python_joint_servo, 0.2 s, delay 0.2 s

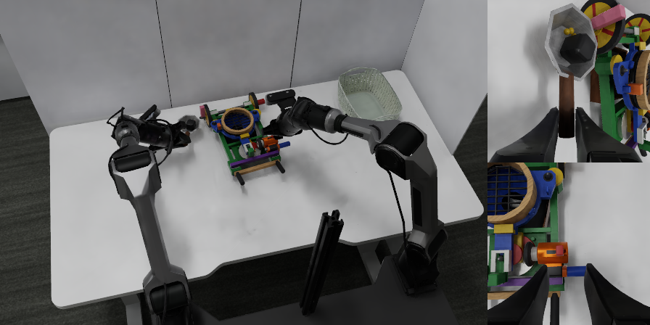R joints 37 113 -86 -23 43 43, 421 -63 137, 50 6 -87, 11 -99 -1, 32. L joints 10 133 -97 -54 59 33, 500 207 63, 23 -67 -70, -2 -73 69, 14. Camera -433 230 1231, 57 -12 -81, -21 -98 0
right.servo_j([0.654, 1.966, -1.499, -0.399, 0.751, 0.754])
right.gripper.move(0.032)
left.servo_j([0.168, 2.323, -1.700, -0.950, 1.035, 0.578])
left.gripper.move(0.014)

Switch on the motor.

right.servo_j([0.654, 1.966, -1.499, -0.399, 0.751, 0.753])
right.gripper.move(0.033)
left.gripper.move(0.000)
